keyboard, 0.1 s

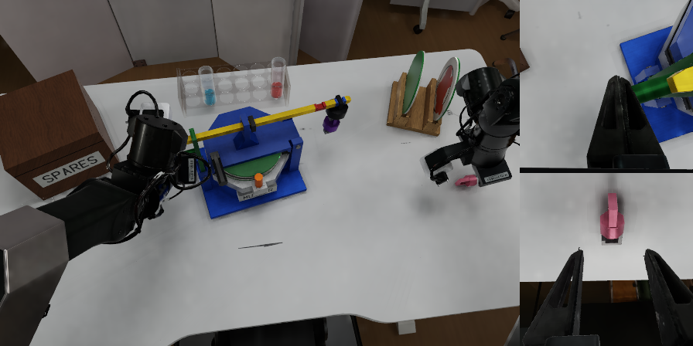R 414 658 340, 34 94 6, -17 0 99, 46. L -153 589 330, 0 71 70, 100 1 -1, 0. Camera 721, 0 89 45, 100 0 0

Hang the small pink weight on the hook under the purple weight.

R> d5 f14 w1 x1
